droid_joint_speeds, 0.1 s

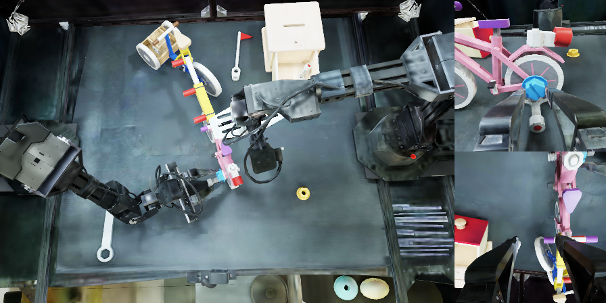R joints 5 7 1 -11 80 -98, 8 -65 176, 19 3 -98, -27 96 -2, 46. L joints -31 37 37 -55 -78 18, -81 1 44, 36 -93 -6, -93 -36 -7, 24. Camera -290 -27 914, 30 0 -95, -3 -100 -1

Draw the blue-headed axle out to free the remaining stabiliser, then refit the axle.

[0.04, 0.15, -0.16, 0.09, 0.01, -0.06, 0.23, 0.00, 0.00, 0.00, 0.00, 0.00, 0.00, 1.00]
